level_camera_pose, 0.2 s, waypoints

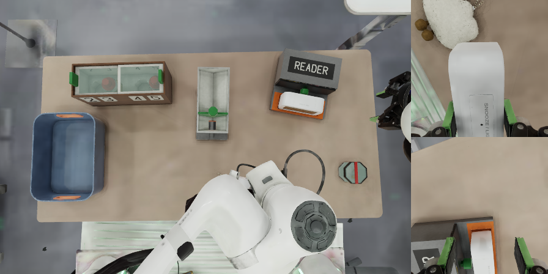R 468 658 133, 0 100 0, -29 0 -96, 62. L 148 686 -101, 0 100 0, 25 0 97, 47. Camera 845, -1 100 8, 100 1 0
R617664283500600500471500404062 L537672225500600500525500597047

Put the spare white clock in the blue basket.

L521665225500600500525500597008
